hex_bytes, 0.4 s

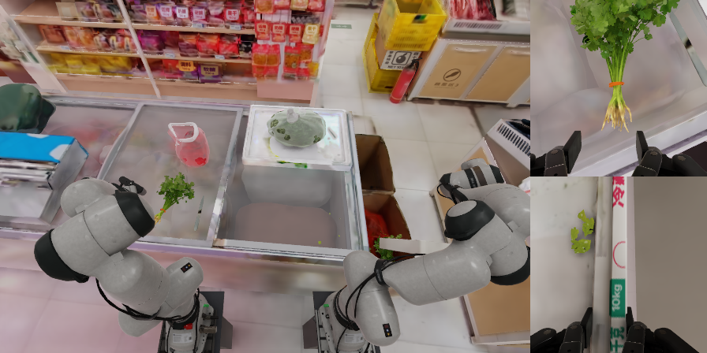R 871 977 310, 23 36 -90, -4 -92 -38, 37. L -551 1087 536, 13 97 23, 87 0 -50, 61. Camera 1255, 0 83 55, 100 1 0

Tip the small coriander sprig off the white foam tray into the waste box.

82480A7AE7DF82C7ECFFF8008008008008008004F5
